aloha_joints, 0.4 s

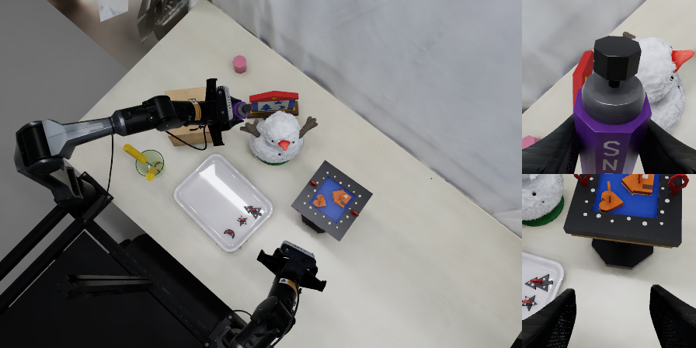R joints -4 59 -41 22 40 -32, 276 -269 232, 63 19 -75, 27 -96 -1, 55. L joints -28 97 -77 -1 25 23, 439 83 252, 69 -32 -65, -63 -71 -31, 42. Camera 170 -243 1273, 18 16 -97, 67 -74 0
[-0.489, 1.696, -1.336, -0.013, 0.438, 0.396, 0.42, -0.063, 1.026, -0.722, 0.384, 0.705, -0.554, 0.55]

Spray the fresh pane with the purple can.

[-0.387, 1.712, -1.200, 0.142, 0.223, 0.252, 0.31, -0.059, 0.990, -0.743, 0.382, 0.694, -0.536, 0.55]
